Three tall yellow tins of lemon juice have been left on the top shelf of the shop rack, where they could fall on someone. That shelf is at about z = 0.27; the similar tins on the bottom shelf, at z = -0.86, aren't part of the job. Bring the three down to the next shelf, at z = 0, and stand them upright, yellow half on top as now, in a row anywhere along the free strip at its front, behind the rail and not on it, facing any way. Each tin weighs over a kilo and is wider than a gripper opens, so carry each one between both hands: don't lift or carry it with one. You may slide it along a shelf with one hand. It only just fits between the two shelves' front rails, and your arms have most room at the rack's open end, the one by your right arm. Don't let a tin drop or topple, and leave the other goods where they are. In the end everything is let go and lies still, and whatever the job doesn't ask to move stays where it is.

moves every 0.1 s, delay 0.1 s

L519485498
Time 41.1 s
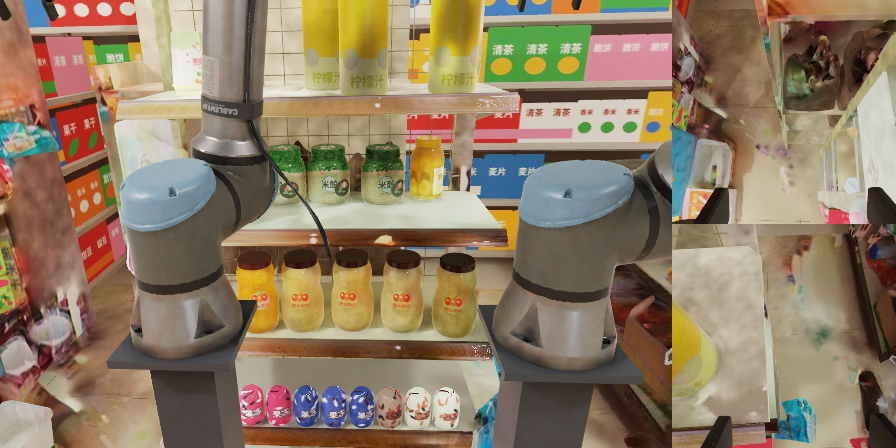C521 R594494486506587549599499490088 L358492503499587549600504494087

L538470497
L552458496501500501500
L551457496
L551458496
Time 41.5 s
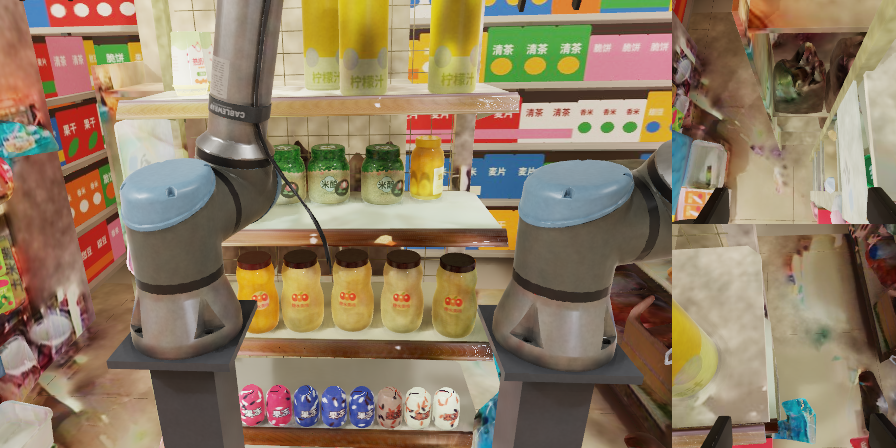C521 R594494486506587549599499490088 L374480501499587549600504494087

L551457496501499501500
L552458496
L552458495
L552458496500500501500
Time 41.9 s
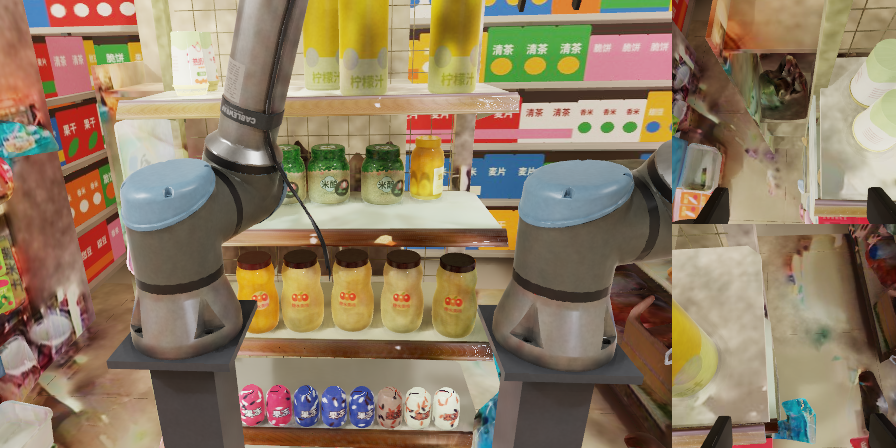C521 R594494486506587549599499490088 L393465499498587550600505495087

L551458495
L551458496501500502500
L551458495
L533474497
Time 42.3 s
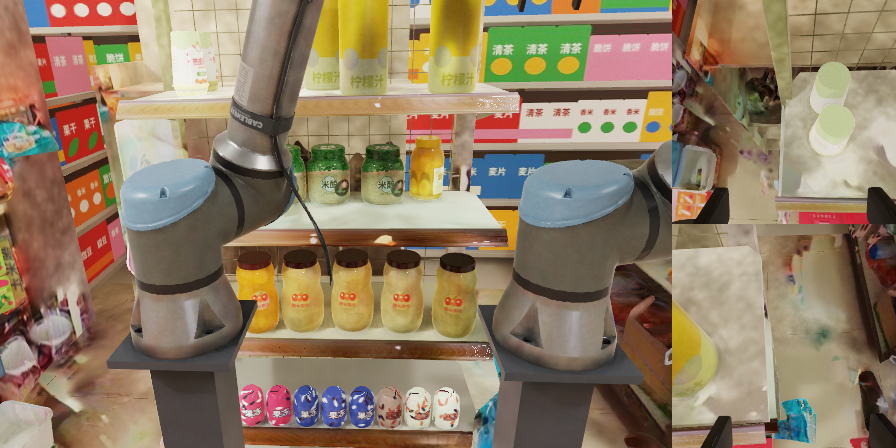C521 R594494486506587549599499490088 L411450497497586551600506495087

L514488498
hold
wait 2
L506501502
L519505506502502499500
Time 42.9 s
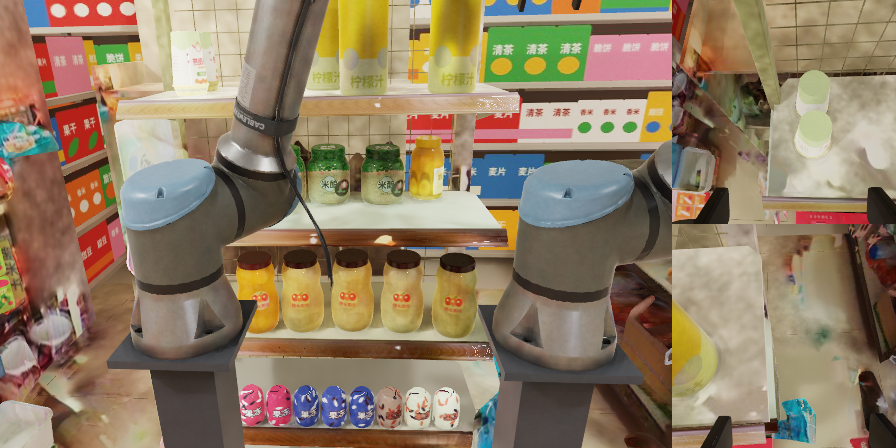C521 R594494486506587549599499490088 L415447497497586551600507495087

L540513510505505497500
L561521512507508495500
L580528511508511493500
L594535506509513492500
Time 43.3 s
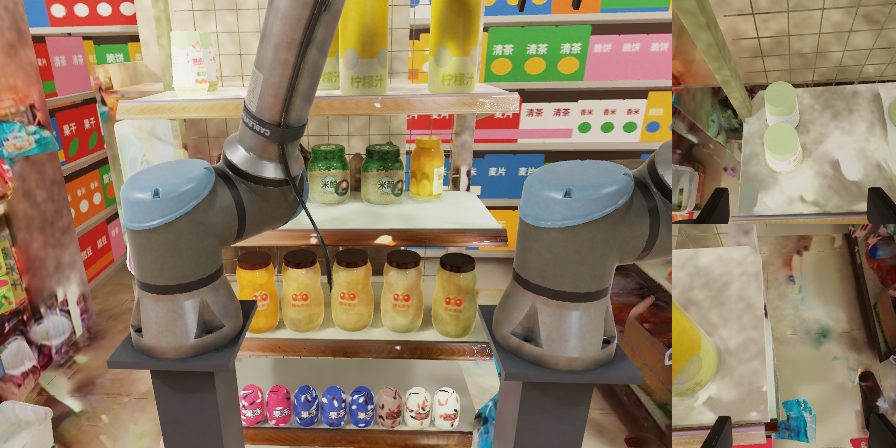C521 R594494486506587549599499490088 L434454501506582557599502487087

L605541498509515490500
L611547487509515488500
L612551475507517487500
L608553464506517486500
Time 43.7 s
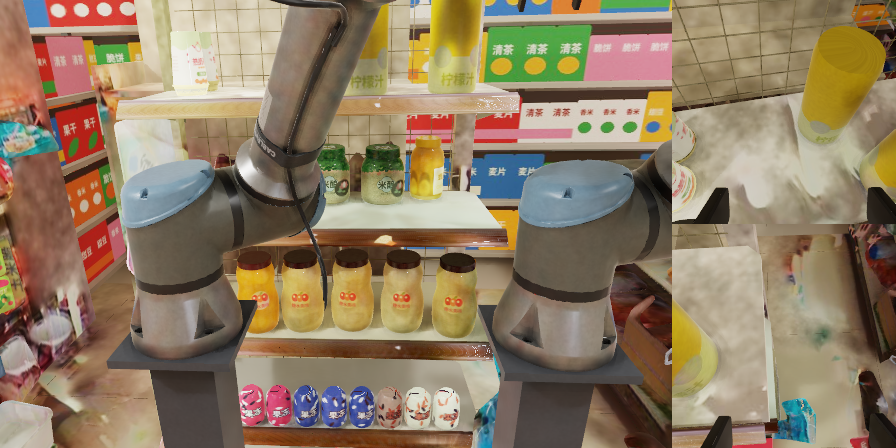C521 R594494486506587549599499490088 L474470497529573562594490468087

L601553455505518486500
L589552449503516486500
L575548448502515488500
L559541452501513490500
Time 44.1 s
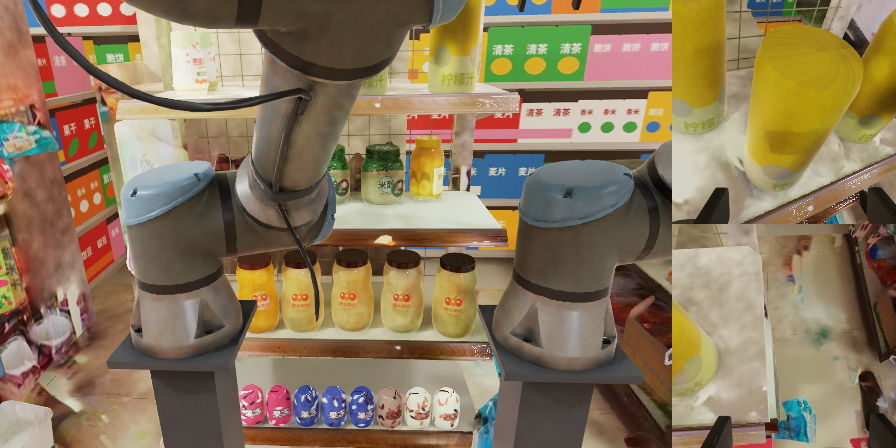C521 R594494486506587549599499490088 L507489479553563556582477448087

L543532462500510492500
L526520475500506495500
L511508489500503498500
L503502497
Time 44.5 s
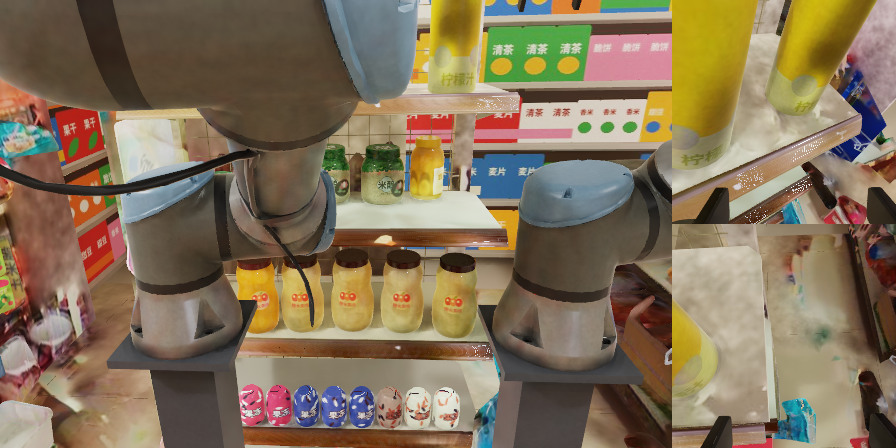C521 R594494486506587549599499490088 L519498468563559551575471440087

hold
hold
hold
hold
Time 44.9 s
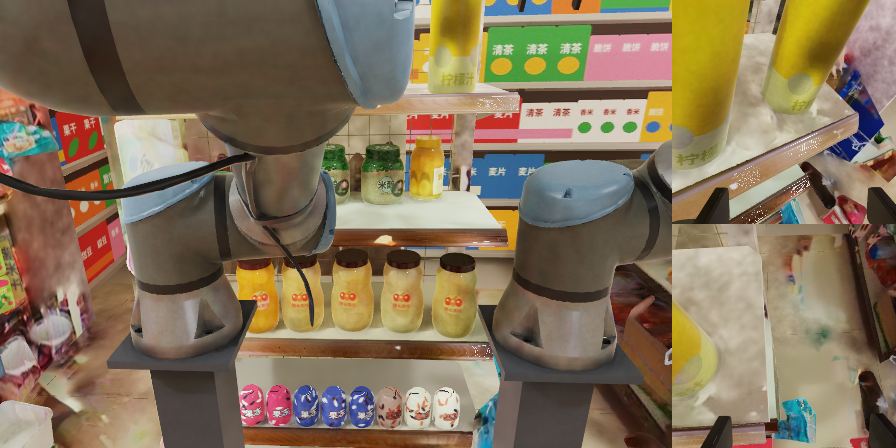C521 R594494486506587549599499490088 L519498468563559550575471440087

R499502503500502506460 L504503503499500502500
R497504507501505511460 L509506506499501503500
R498504507501505511460 L509506505499502503500
R497505507500504510460 L508506505
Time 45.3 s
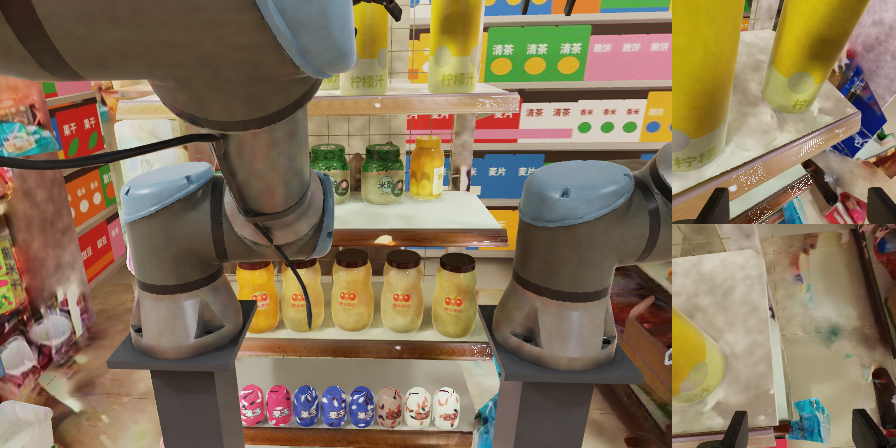C521 R594495488499587550598509485055 L521500469562561549575473439087

R497505507500504511460 L509506506500501503500
R497505507500504510460 L509506506
R498504507501504511466 L510507506500500503500
R498505508501504511482 L510505507501499502500
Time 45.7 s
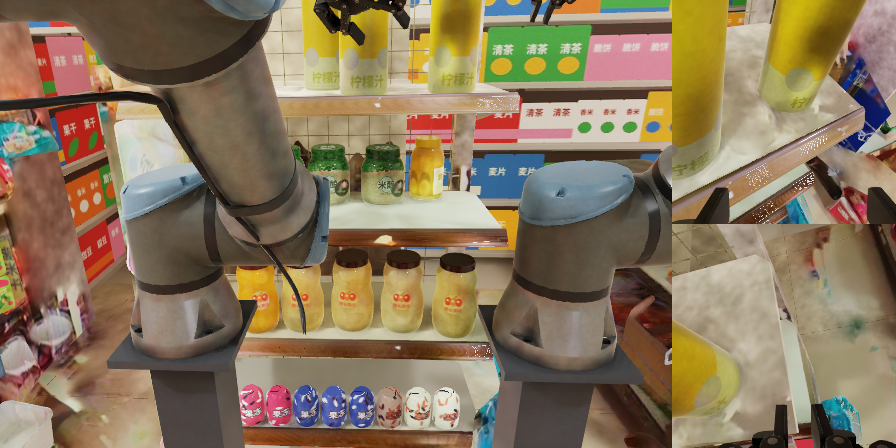C521 R593496490490586550596521481007 L524501471560563549575475439087

R498505507500504511493 L511506506
R497505507500503511500 L510506506501499503500
R497505508500503512500 L510507506501499503500
R498504508501503511500 L510507506501499503500
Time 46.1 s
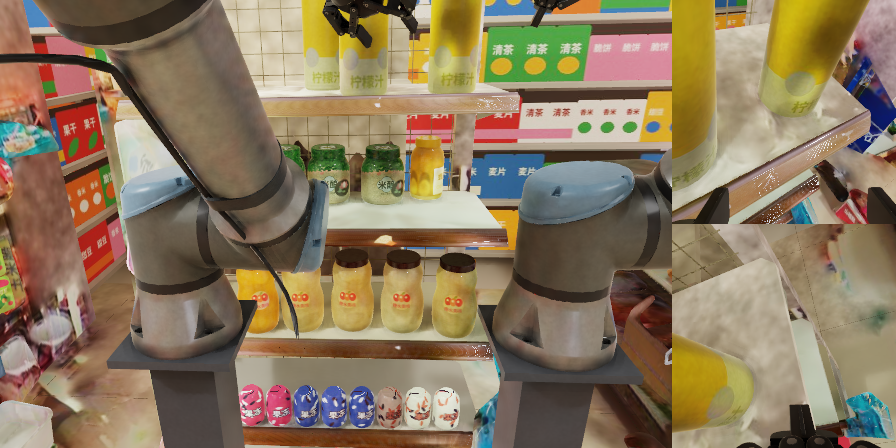C521 R592498493480583552591536477000 L528504474558564550577479439087

R498505508500503511500 L510505507501498502500
R498505508500503511500 L511506507502498502500
R498505508500503511500 L511506507502498502500
R497505508500503511500 L511506507502498502500
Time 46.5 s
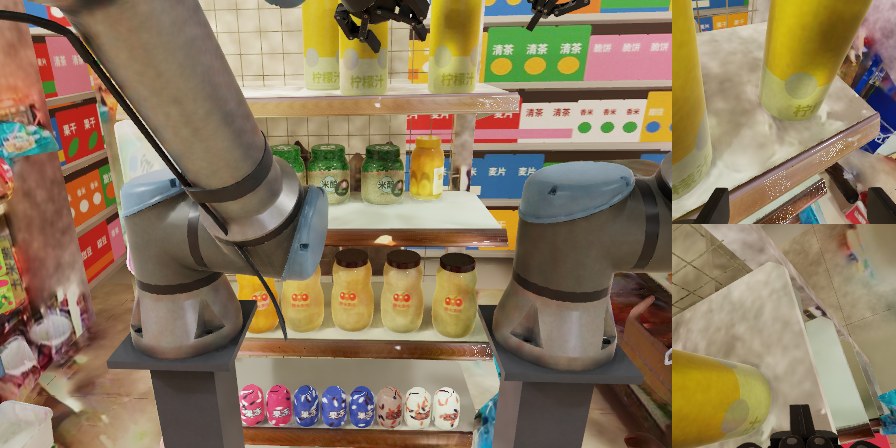C521 R591499496471580553584548474000 L532506476555564553579482441087

R498505508500503512500 L511507507502497502500
R498505508500503512500 L512506507502497502500
R498505508500502512500 L511505508503497502500
R497505509500502512500 L512506508502497502500
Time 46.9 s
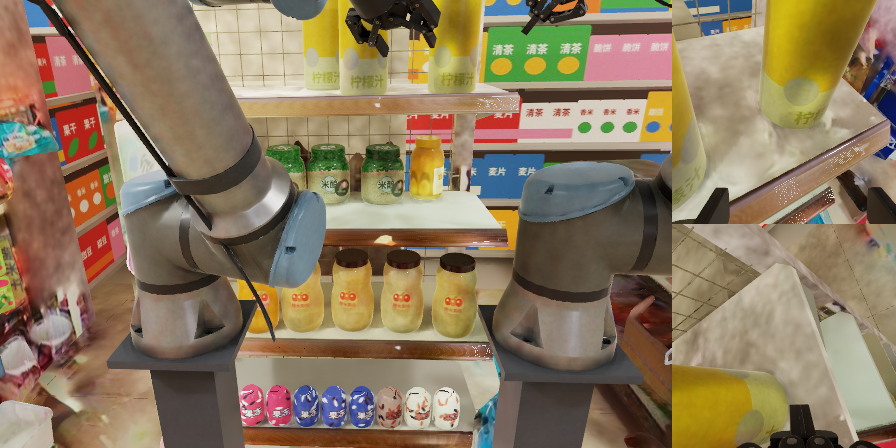C521 R590501499461574555575560472000 L536509479551565557581486443087

R498505508500502511500 L511505507503497501500
R498505508500502511500 L511505507503496501500
R498505508500501512500 L511506507503496501500
R498505508500501512500 L511507507503496502500
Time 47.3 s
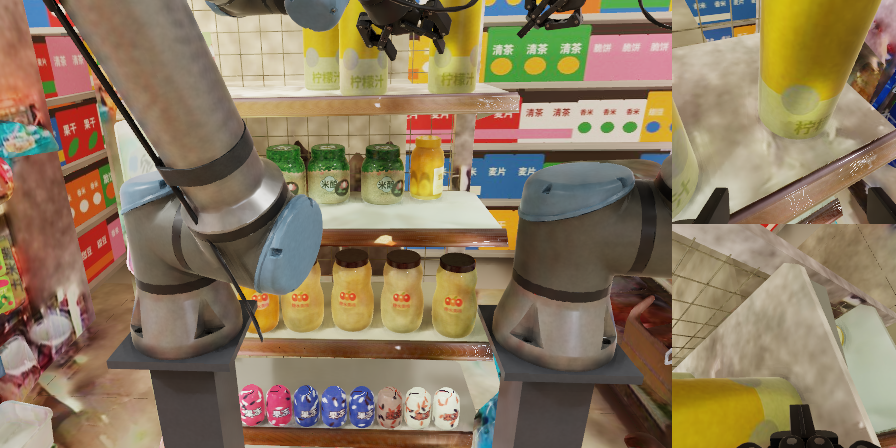C521 R589502502452567556565570471000 L540511481547563562584489447087

R498504508500501512500 L511505508503496502500
R498505508499501512500 L512505508504496501500
R498505508499501512500 L512505507503496501500
R499505507499500511500 L511505506503496501500
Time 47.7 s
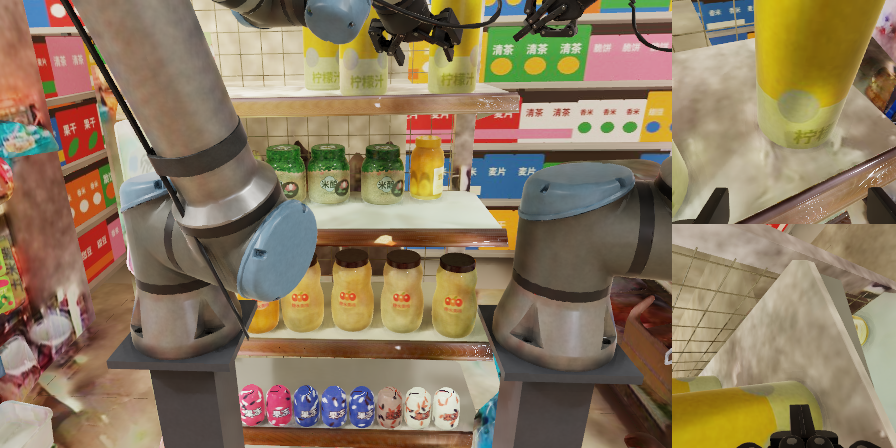C521 R588504505442559556553579470000 L544513484543561567587493451087

R499504507499500511500 L509505506503496501500
R499504506499500510500 L509504506504496501500
R499503505499500509500 L508503505503497501500
R499503504500500507500 L507503504502497501500
